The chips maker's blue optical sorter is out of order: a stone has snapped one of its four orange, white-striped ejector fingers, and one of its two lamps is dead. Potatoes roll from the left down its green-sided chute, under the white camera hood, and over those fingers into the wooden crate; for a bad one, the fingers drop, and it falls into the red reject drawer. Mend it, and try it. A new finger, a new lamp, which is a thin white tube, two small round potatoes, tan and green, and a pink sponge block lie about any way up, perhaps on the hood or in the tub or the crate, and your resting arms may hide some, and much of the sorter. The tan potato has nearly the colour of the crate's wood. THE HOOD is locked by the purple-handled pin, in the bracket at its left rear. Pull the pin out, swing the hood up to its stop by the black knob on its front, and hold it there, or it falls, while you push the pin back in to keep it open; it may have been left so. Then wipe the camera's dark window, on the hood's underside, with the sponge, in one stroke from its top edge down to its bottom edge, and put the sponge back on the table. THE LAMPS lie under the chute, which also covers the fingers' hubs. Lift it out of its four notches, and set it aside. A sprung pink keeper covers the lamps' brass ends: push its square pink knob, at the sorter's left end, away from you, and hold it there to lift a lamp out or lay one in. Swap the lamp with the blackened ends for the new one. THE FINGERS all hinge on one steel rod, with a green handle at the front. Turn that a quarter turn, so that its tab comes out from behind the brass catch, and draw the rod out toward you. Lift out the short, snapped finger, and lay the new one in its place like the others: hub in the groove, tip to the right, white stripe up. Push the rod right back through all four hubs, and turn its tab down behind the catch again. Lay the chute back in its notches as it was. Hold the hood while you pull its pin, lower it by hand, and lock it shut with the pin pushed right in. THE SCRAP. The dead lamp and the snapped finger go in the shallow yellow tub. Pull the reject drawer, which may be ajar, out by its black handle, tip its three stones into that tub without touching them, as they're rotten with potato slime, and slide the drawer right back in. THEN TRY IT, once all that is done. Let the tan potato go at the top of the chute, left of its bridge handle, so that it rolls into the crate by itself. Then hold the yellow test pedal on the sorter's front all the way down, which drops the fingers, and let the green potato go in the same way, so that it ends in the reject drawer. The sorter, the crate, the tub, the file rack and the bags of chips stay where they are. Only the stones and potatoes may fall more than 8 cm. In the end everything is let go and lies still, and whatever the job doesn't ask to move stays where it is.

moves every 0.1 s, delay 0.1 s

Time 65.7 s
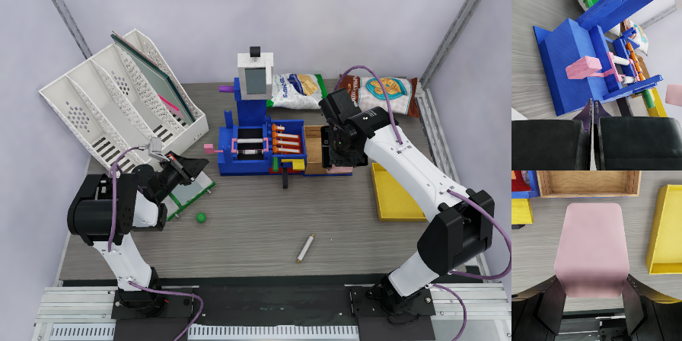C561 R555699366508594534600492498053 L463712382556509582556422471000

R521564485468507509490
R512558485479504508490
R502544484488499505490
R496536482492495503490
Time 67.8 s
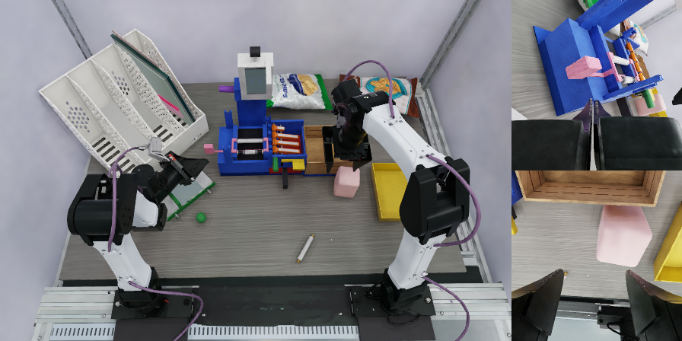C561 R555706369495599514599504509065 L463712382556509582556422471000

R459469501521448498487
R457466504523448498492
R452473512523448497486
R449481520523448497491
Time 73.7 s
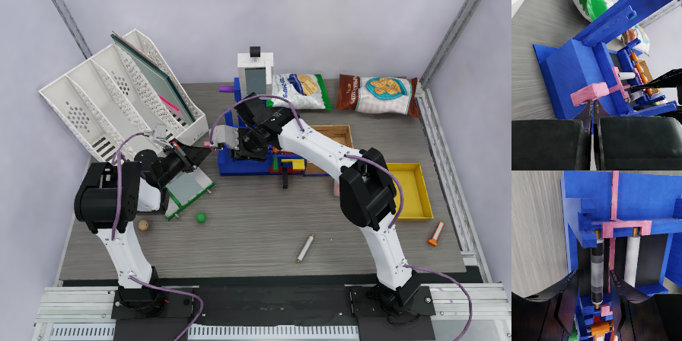C561 R493715387454586525499472596031 L464712392560508580555424466000

R488498508503500503500 L499504509
R489499507503500503500 L498504509
R490499506 L498501507501498501500
R493499505 L497498505501497500500
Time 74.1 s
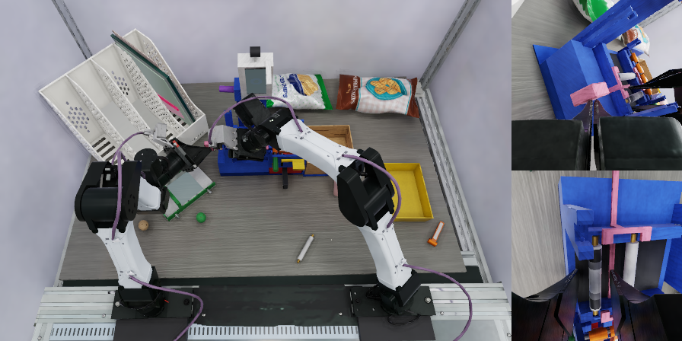C561 R491716388453585526499471596031 L464712392560508579555424466000

R495499504 L497497504502497500500
R496499503 L496497504502497500500
R496499503 L496497505502497500500
R496499503500500501470 L496497504502497500500
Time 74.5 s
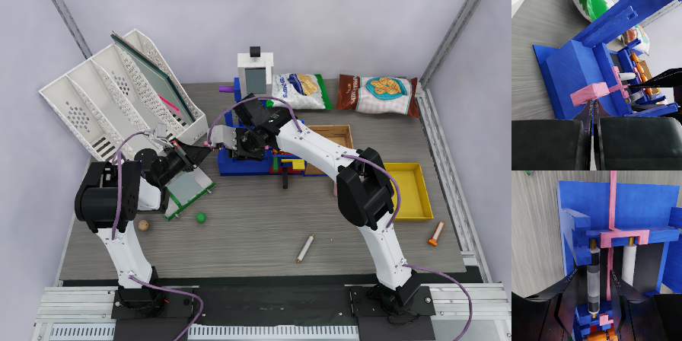C561 R491716388453584526499470595031 L464712392560508579555424466000

R496499503500500501470 L497497504502497500500
R496498503500500501481 L497497504502497500500
R496498502500500501489 L497497504502497500500
R496498502500500501489 L496497504502497500500
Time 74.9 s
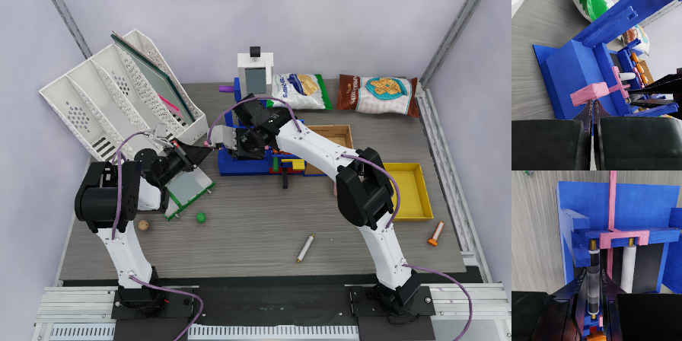C561 R491716388453584526499470595012 L464712392560508579555424466000

R497498502500500501489 L496497504502497500500
R499499500499500499490 L497497504502497500500
R501500498498501498490 L497497504502497500500
R502500498498501498490 L497497504502497500500
R502500498 L496497504502497500500
R502500498 L496497504502497500500
R502500498 L497497504502497500500
R502501497 L497497504502497500500
R502500498 L497497504502497500500
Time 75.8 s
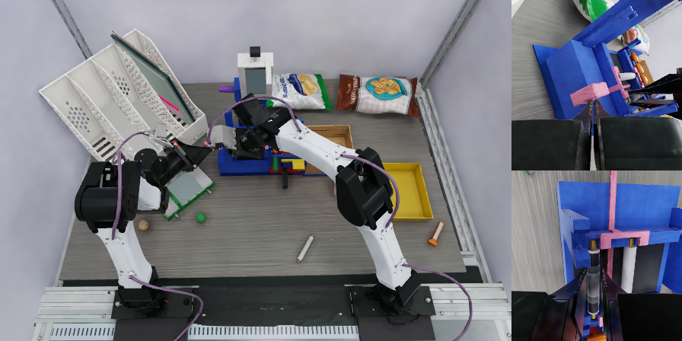C561 R491716388453584526499470596012 L464712392560508579555424466000

R502501498 L496497504502497500500
R502500498 L496497504502497500500
R502500498 L497497504502497500500
R502500498 L497497504502497500500
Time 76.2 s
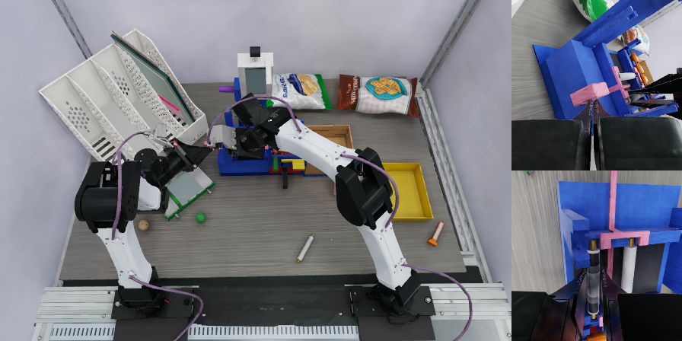C561 R491716388453585526499471596012 L464712392560508579555424466000

R502500498 L497497504502497500500
R502500498 L497497504502497500500
R502500498 L497497504502497500500
R502500498 L497497504502497500500
R502500498 L496497504502497500500
R502501498 L496497504502497500500
R502501498 L496497504501497500500
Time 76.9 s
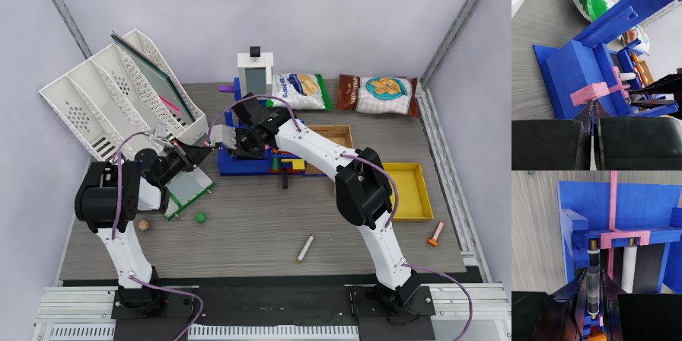C561 R491716388453585525499471596012 L464712392560508580555424466000

R502501498 L498497504
R502500498 L498497503
R502501498 L497497503
R502501498 L497497503
R502501498 L497497503
R502501498 L498497503
R502500498 L498497503
R502501498 L498497503
R502501498 L497497503
R502497498 L499499503501499500500
R503494497499500498490 L501500503500501500500
R502490498 L501500503
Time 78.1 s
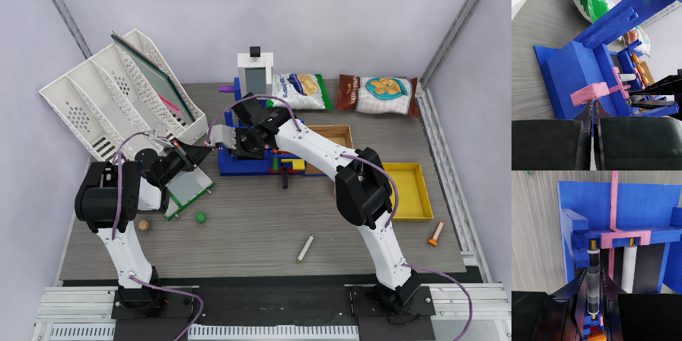C561 R491716388454585525499471596012 L464712393559508580556424467000

R502486498 L501500503
R502479499509499500490 L501500503
R502474503519498500490 L501500503
R503470506527498501490 L501500503
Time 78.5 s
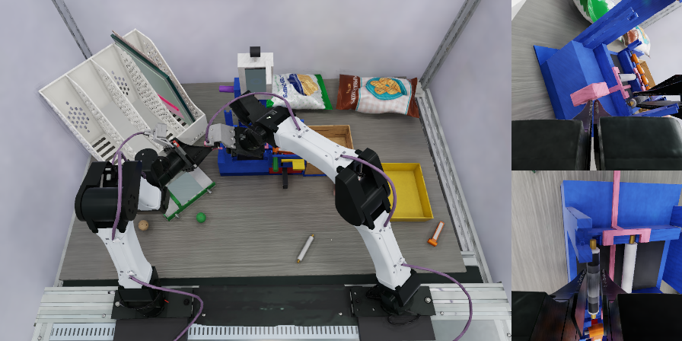C561 R491714387455585527499469595012 L464712393559508580556424467000

R502463507530498501490 L501500503
R513445513525499503490 L501500503
R524426519519499506490 L501500502
R541413517513501506490
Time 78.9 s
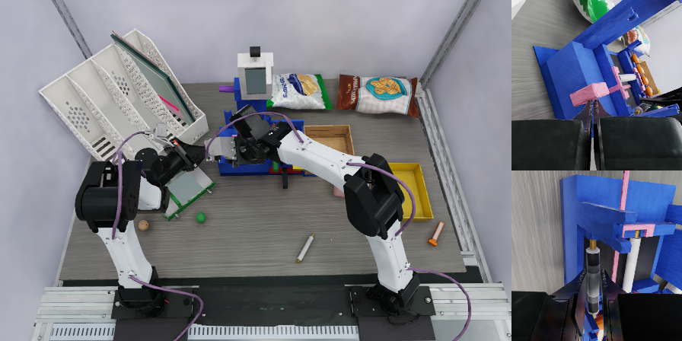C561 R492712384456582536494457590012 L465713393560508580555424466000

R556409512510502504490
R577426502504505498490
R580445489499505495490
R574459474496503494490
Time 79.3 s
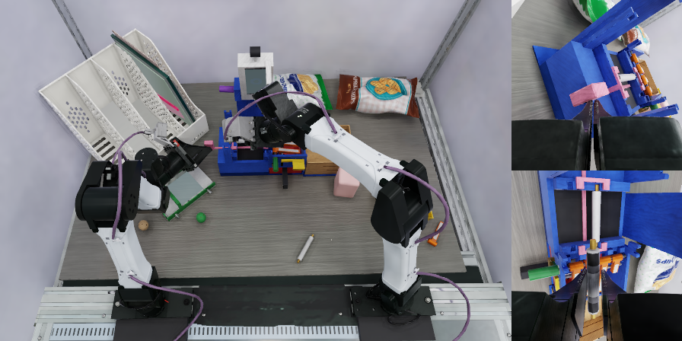C561 R507692387456580542499453588012 L465713393560508579555424466000

R569466465493502494490
R568470459492502495490
R569471457492503496490
R570487468491504496490
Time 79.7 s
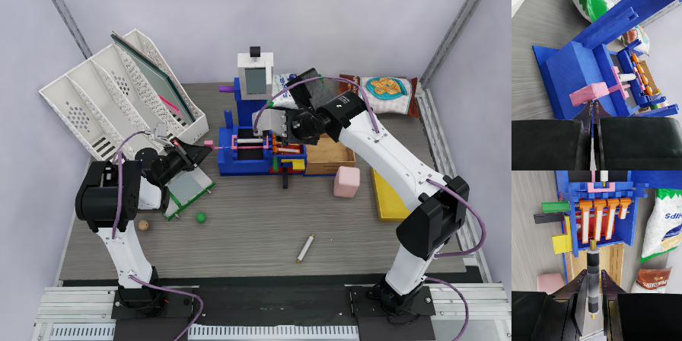C561 R527681378463585538501460591012 L465713393560508579555424466000

R570504480489504496490
R563529504489504498490
R557548521489504499490
R553553524490503501490
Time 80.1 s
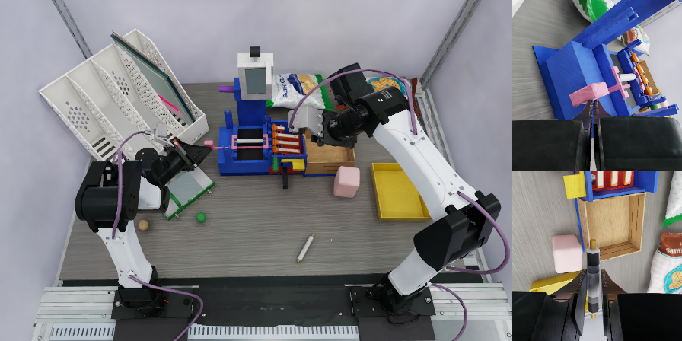C561 R549682374470590532509470595012 L465713393560508579555424466000

R551553524491502503490
R552548519494502505490
R553544515496502507490
R554543509497502508490
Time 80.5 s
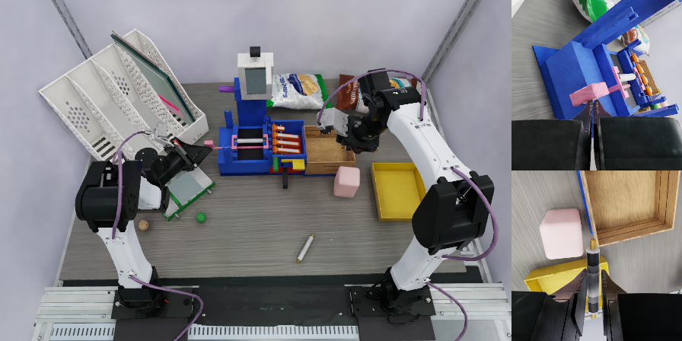C561 R570700379473594519520486597012 L465713393560508579555424466000

R554544505497503509490
R554545499498503511490
R554544494498504512490
R551544489500505513490
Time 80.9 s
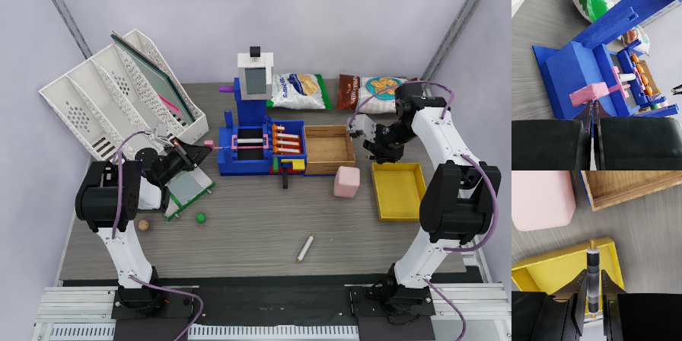C561 R587712378468594515529495596012 L465713393560508579555424466000

R549544486501505513490
R530531490503502510490
R513517498505498507490
R499505505506496505490
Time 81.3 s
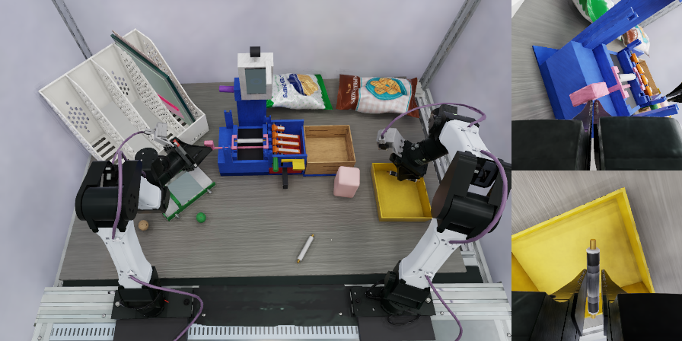C561 R603724372462591513539503592012 L465713393560508579555424466000

R493500506506495504490
R494501504505496503490
R495501503504497503490
R495501503504497503490
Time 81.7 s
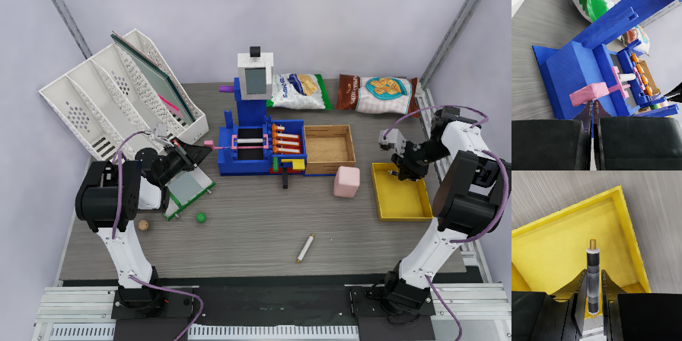C561 R603725373460591515538501593012 L465713393560508579555424466000

R495501502504497503490
R496501502504497503490
R496501502504497502490
R496501502503497502490
R496501502503497502490
R496501501503497502490
R497501502503497502490
R497501501503498502490
R497501501503498502490
R497501502503498502490
R497501502503498502490
R497501501503498502490
R497501501503498502490
R497501501503498502490
R497501501503498502490
R497501501503498502490
R497501501503498502490
R497500501503498502490
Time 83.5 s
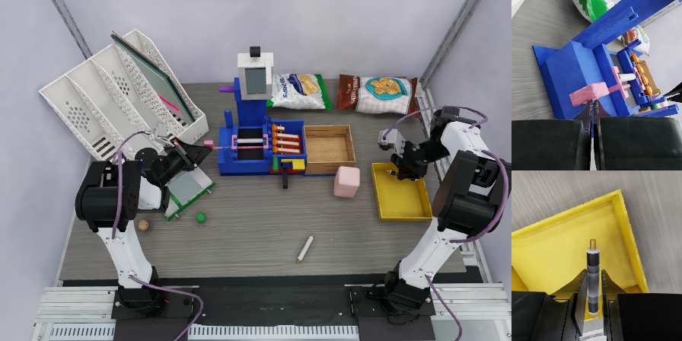C561 R602725373459590515537501593012 L465713393560508579555424466000

R503515498502500502490
R508530495501501503490
R509537494501502502490
R508536497
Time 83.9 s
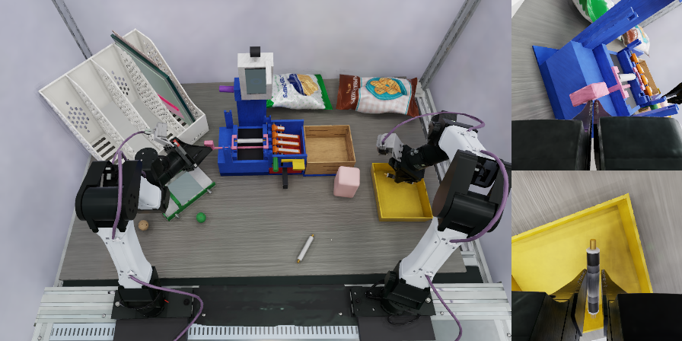C561 R602731371456589515536502593012 L465713393560508579555424466000

R506522502
R505509506503500500490
R500500500500500500490
hold
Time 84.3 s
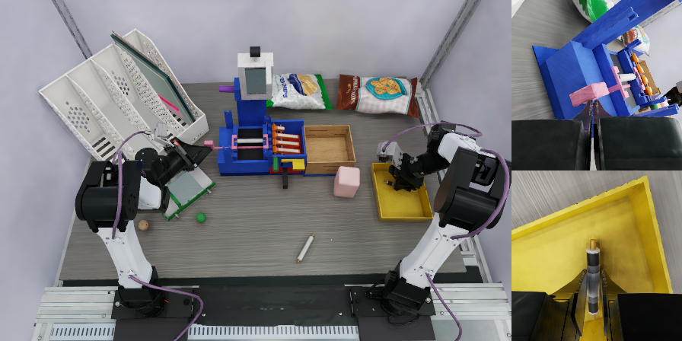C561 R603735370456589515537503593012 L465713393560508579555424466000

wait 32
R500500500500500500514
R500500500500500500513
R500500500500500500512
hold
hold
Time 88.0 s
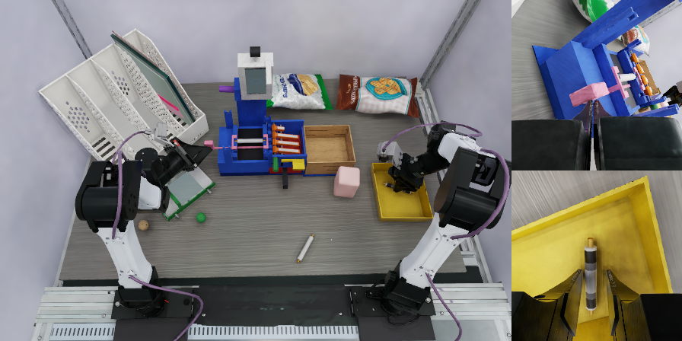C561 R603735370456588515537503593024 L465713393560508579555424466000

hold
hold
R500487500
R501474502501500500500
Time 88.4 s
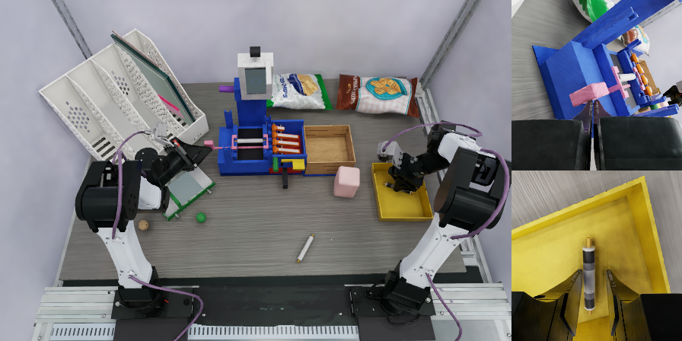C561 R603735370456588515537502593024 L465713393560508579555424466000

R498466502501498499500
R497459503503497499500
R485451496503492498500
R474445488502488497500
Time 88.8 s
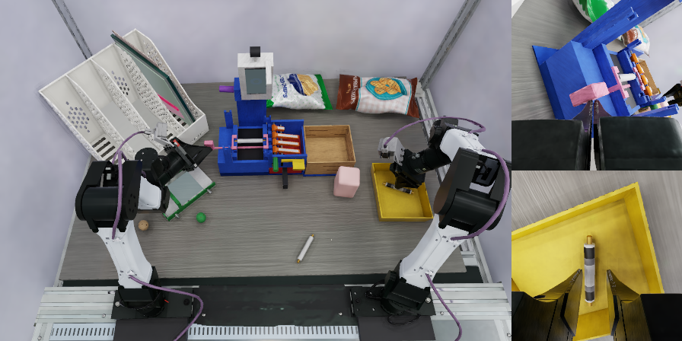C561 R602729371456588515535502594024 L465713393560508579555424466000

R457447472499482498500
R447453458496479499500
R446456449495477499506
R448460443495476499506
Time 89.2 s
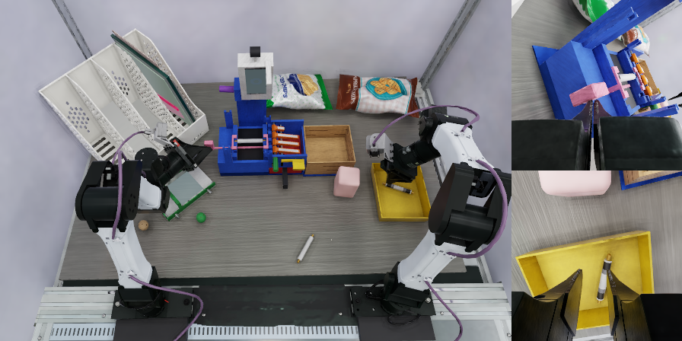C561 R586715364454588507515500599025 L465713393560508579555424466000

R449471443495472498507
R447480444496469498500
R443498453498464498505
R441510463501461498500
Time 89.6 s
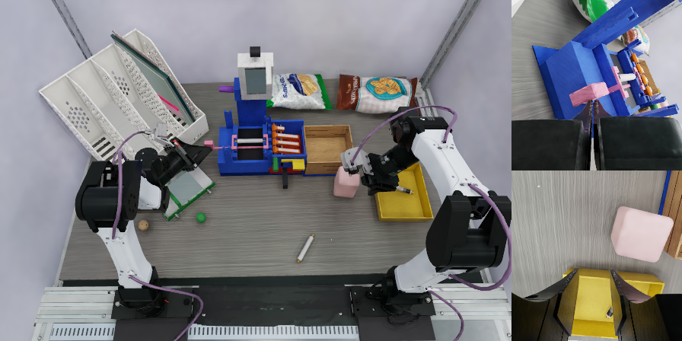C561 R569707352453588494488501599032 L465713393560508579555424466000

R444517464502460498505
R446519463504460498500
R451520458504459499500
R455520454504459499500
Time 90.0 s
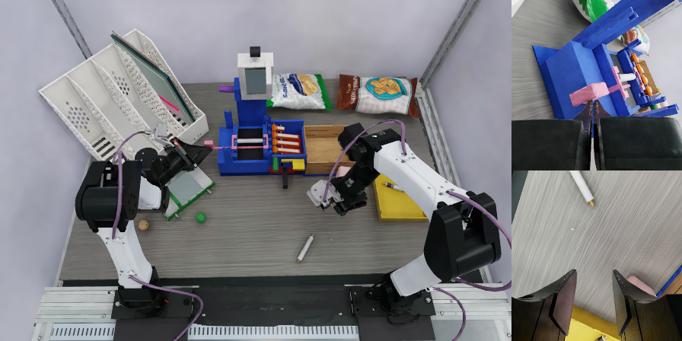C561 R549712339461588474447502585037 L465713393560508579555424466000

R464524454503462499500
R471528456502466499500
R484532469501479498500
R493533483501490497500
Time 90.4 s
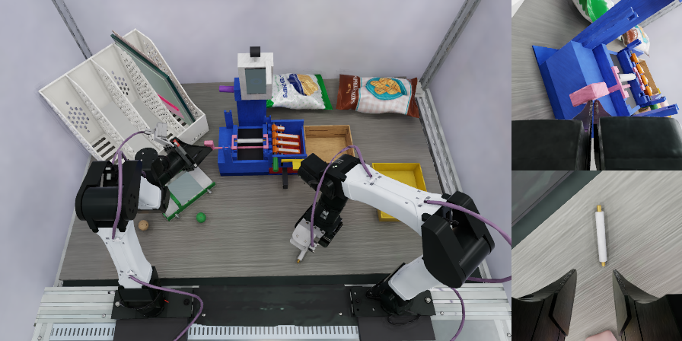C561 R536719322474588460418501557037 L465713393560508579555424466000

R499524496502498498500
R500513503
R498501505503500500500
R498494505502500501500
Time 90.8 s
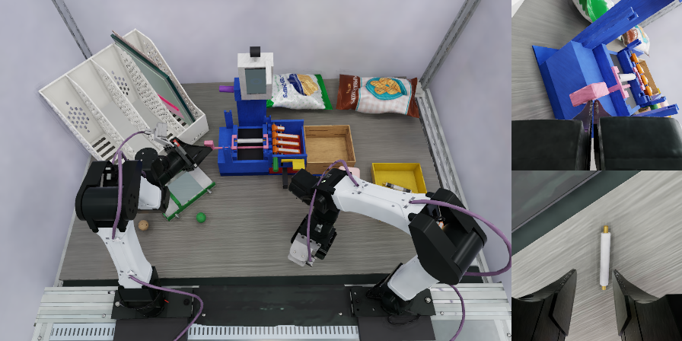C561 R534726319476588459414501551037 L465713393560508579555424466000

R500494504
R500494503
R500494503
R500494503
R500494503
R500494503
R500494503
R501495503
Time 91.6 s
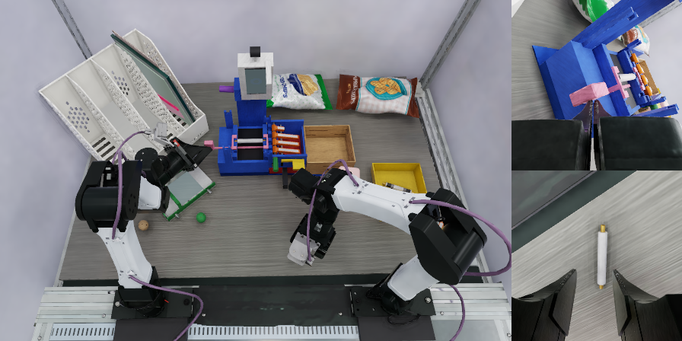C561 R534726320476588459414500551037 L465713393560508579555424466000

R502497501
R503498501
R502498501
R502498501
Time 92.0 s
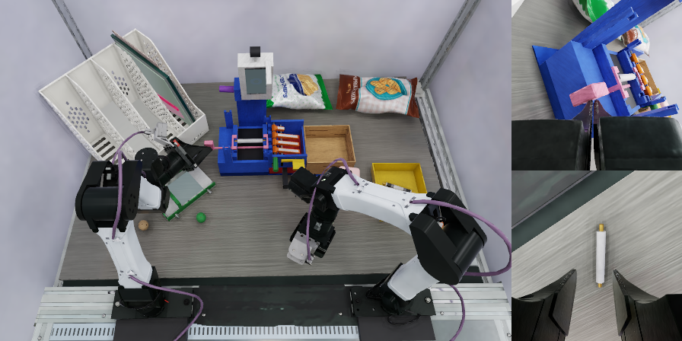C561 R534725320476588459414501551037 L465713393560508579555424466000

R502499501
R502499501
R502499501
R502499502
R502499501
R502499501
hold
R502499501
R502500501
hold
R500513499500501499500
R498523498499501498500
R498528498
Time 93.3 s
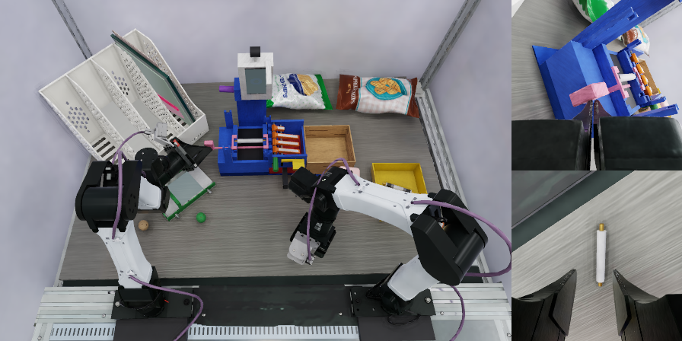C561 R534725320476588460414500551037 L465713393560508579555424466000

R498534496498501497500
R498533495498501498500
R498528496
R499525496
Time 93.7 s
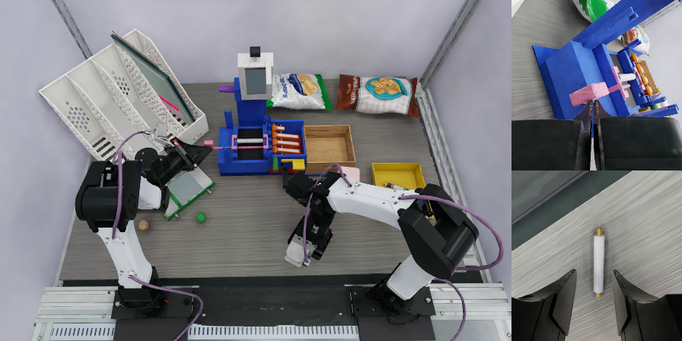C561 R533731320477588459414501551037 L465713393560508579555424466000

R499522495
R500521494
R500520493
R501516493
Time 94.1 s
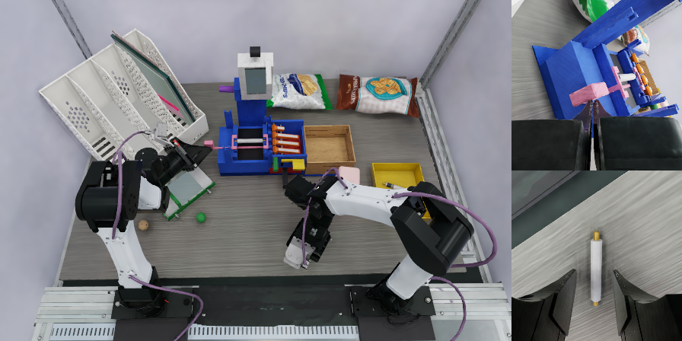C561 R532735320476588460414500552037 L465713393560508579555424466000

R501514494
R501509495499500499500
R500505497
R501505497
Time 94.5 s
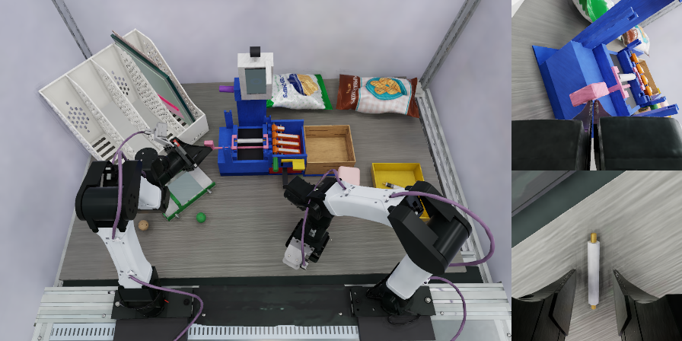C561 R532736320475589461414499552037 L465713393560508579555424466000

R501505497
R501506496
R501505496
R501505496
R501505496
R501505496
R501505496
R501505497
R501505497
R501504498
R500503499
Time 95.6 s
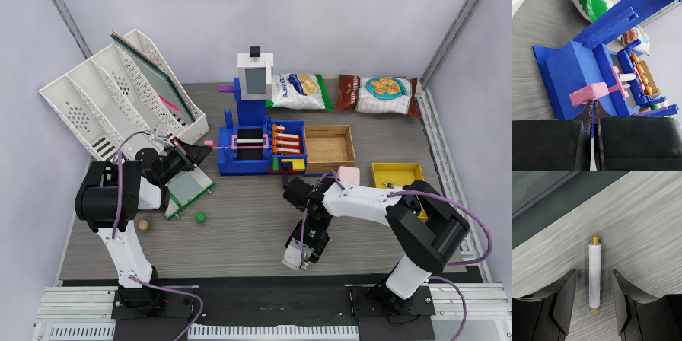C561 R532737320476588460414500551037 L465713393560508579555424466000

R500503499
R500503499
R500502499
R500502499
R500502499
R500502500
R500502500
R500502500
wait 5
R501505499
R503509497499500499500
R503509498
R503509497
R503509497499500499463
R503509497499500499463
